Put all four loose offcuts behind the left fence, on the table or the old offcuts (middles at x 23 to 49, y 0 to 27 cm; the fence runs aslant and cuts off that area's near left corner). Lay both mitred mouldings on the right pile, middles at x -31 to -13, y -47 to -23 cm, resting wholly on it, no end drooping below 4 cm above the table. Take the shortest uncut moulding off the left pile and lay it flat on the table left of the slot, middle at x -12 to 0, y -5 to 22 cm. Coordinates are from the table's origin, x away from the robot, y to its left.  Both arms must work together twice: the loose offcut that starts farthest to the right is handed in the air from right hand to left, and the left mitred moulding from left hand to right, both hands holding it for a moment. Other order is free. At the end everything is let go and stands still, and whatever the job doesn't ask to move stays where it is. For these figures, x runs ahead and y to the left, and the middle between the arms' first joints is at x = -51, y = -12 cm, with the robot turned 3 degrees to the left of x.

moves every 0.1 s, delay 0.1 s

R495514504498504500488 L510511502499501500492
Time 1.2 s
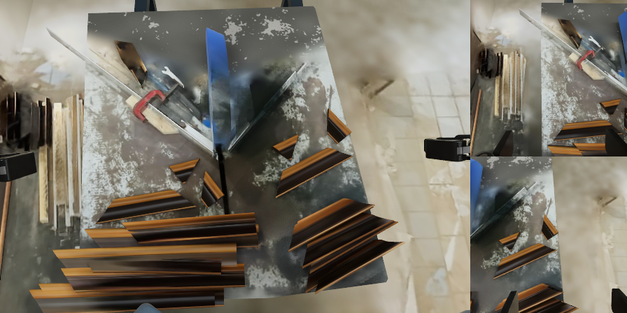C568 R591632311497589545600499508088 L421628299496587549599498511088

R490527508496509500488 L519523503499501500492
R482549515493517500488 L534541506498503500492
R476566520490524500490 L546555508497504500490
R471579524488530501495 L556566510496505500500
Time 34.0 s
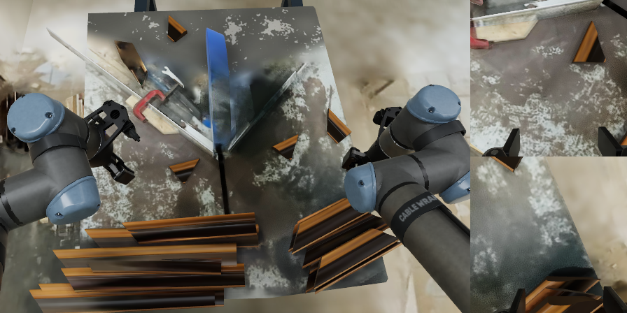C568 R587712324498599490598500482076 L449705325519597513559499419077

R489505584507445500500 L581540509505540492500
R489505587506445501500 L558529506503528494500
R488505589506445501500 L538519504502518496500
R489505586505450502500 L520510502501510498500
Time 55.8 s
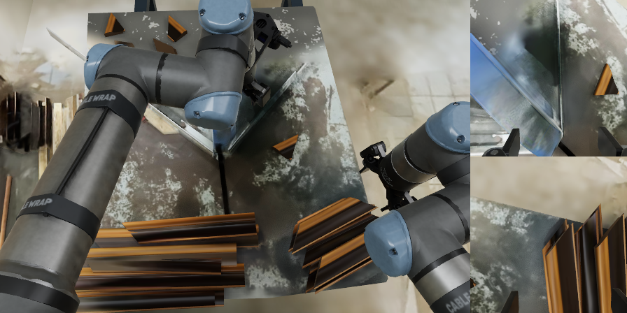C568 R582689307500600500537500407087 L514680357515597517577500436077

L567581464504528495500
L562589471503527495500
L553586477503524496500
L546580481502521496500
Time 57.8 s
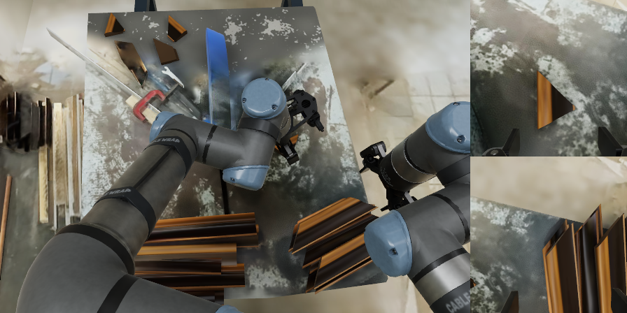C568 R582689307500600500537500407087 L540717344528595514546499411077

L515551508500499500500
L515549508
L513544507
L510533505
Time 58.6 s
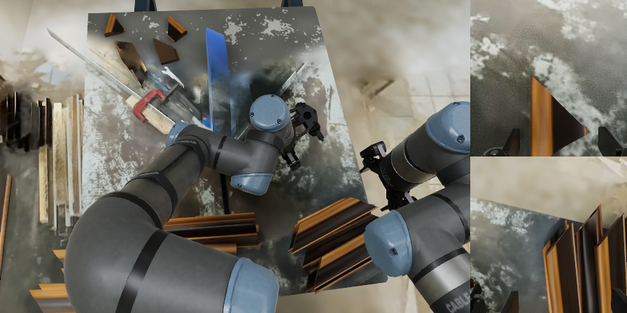C568 R582689307500600500537500407087 L545734347528595514547499412077

L501502501
L501500501501500500460
L501500501501500500460
L500499501501500500460
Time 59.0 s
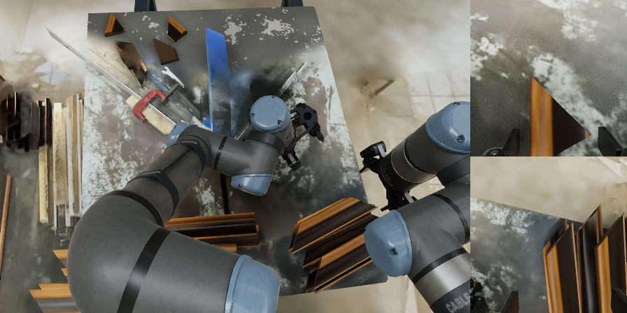C568 R582689307500600500537500407087 L546734347528595514547499412077

hold
L500500500500500500460
L500501499499500500460
L496489497499500500460
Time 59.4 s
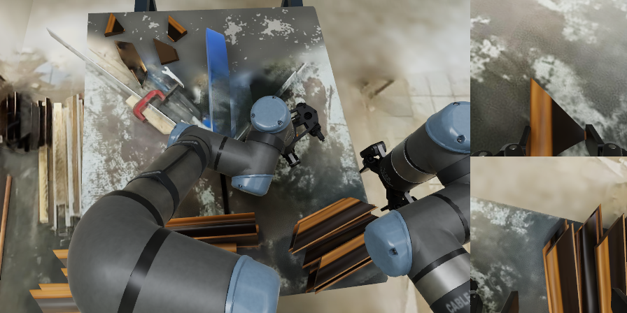C568 R582689307500600500537500407087 L546734347528595515547500412055

L493478496499500500460
L489464494
L486451494
L488459495
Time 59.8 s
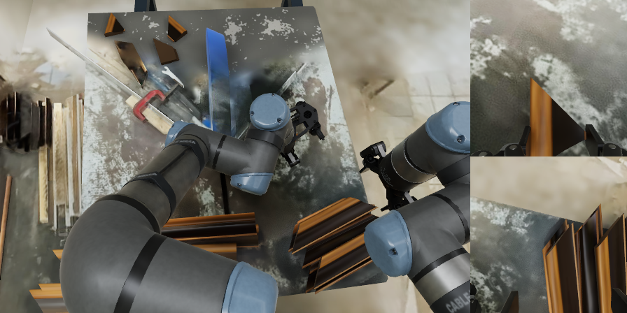C568 R582689307500600500537500407087 L545730346527595514547499412055

L491469496
L495481498
L497490499
L499494500
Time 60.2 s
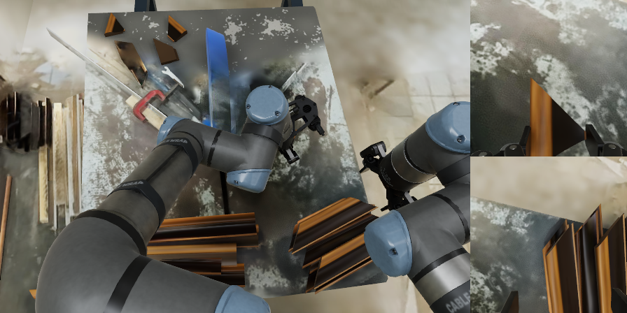C568 R582689307500600500537500407087 L542722345527595514547499412055

L499496500
L499497501
hold
hold
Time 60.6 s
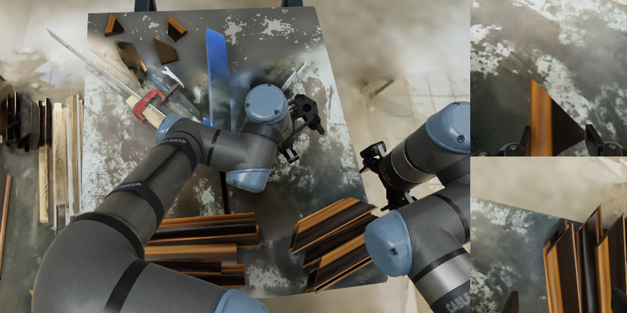C568 R582689307500600500537500407087 L542721345528595514547499412055

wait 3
L494484507500497500490
L486467514500494500490
L476445524500489500490
L469427531501485501490
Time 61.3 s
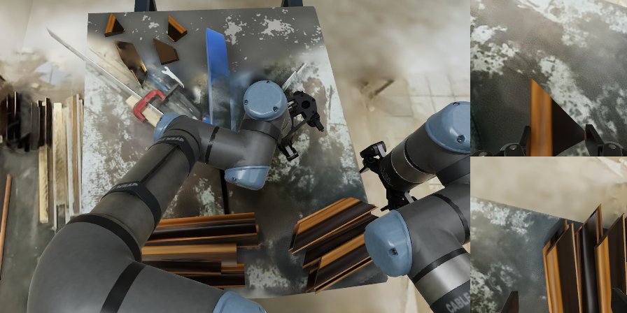C568 R582689307500600500537500407087 L541718346527595514549499413055

L461418538501482501490
L456413543500480500490
L449417549500478500490
L444421554500477500490
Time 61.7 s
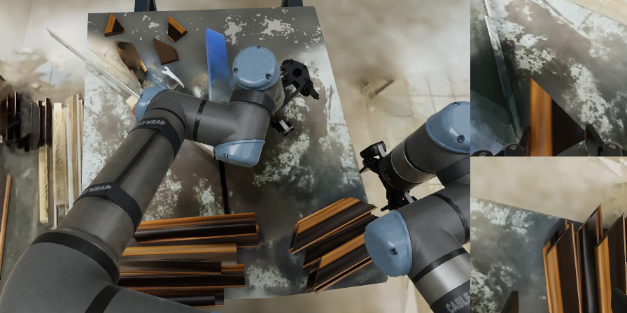C568 R582689307500600500537500407087 L532700355525595518560500420055

L438431560500476500490
L433440565500476500490
L428453570500475500490
L424466573500475500490
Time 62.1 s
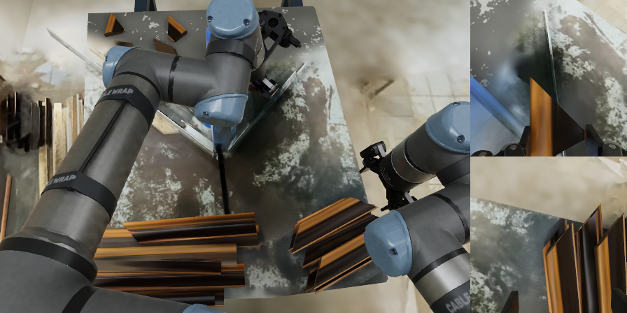C568 R582689307500600500537500407087 L518682369521595523575500433055

L421478575500475500490
L420487577500474500490
L419494578500474500490
L419498578500474500490
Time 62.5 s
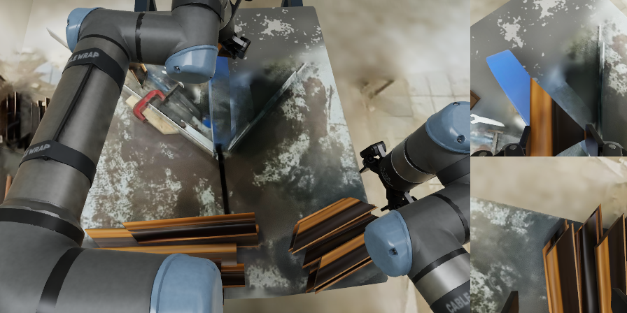C568 R582689307500600500537500407087 L497675390515595527588500453055

L419504578500474500490
L419510578499474500490
L420521576499474500490
L422531575499474500490
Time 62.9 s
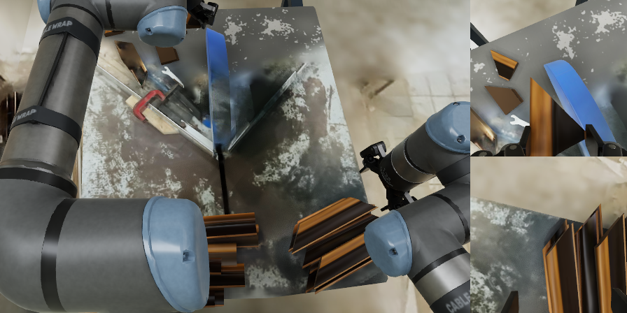C568 R582689307500600500537500407087 L481675407509595530596500470055

L427546570500475500490
L431558566500475500490
L438572558500476500490
L444581553500477500490
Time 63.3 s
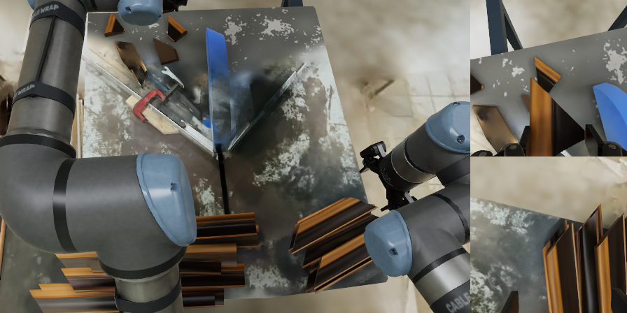C568 R582689307500600500537500407087 L463684424503595531600500491055

L450589548500478500490
L454594544500478500490
L462596541500481500490
L468597538500482500490
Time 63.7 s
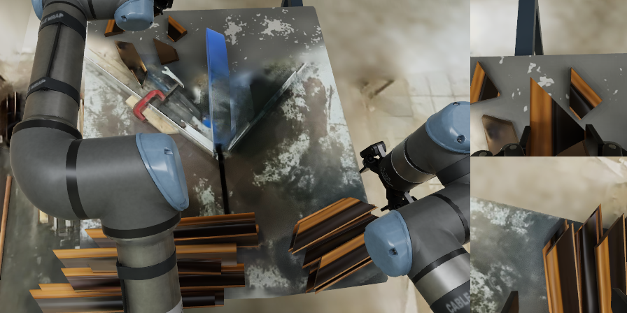C568 R582689307500600500537500407087 L450704437497595531600500510055

L476586531500487500490
L483574525500492500490
L490555518500495500490
L494540512
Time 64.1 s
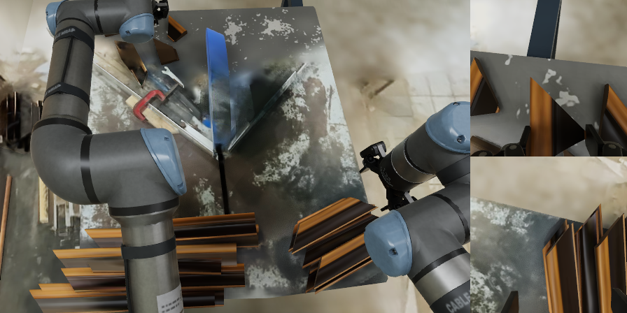C568 R582689307500600500537500407087 L444725445494595530598500521055

L497525507
L498516504
L499509502500500500515
L499506501500500500515
